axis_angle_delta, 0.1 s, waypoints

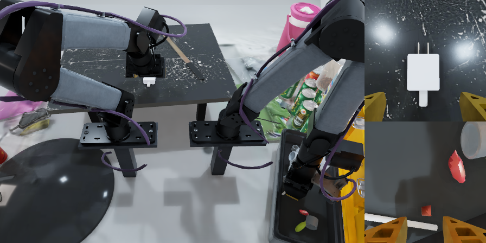R -123 -354 93, -21 -5 -98, -76 64 13, 29. L 204 79 265, 53 -2 -85, -3 -100 1, 64. Camera -417 1 770, 64 -4 -77, -4 -100 2

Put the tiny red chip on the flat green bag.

right position: 0.0 0.2 -0.2; rotation: -0.78 0.63 0.02 0.5; gripper: 2.8
left position: 0.9 -0.1 -0.5; rotation: 0.40 0.91 -0.09 0.2; gripper: 6.8
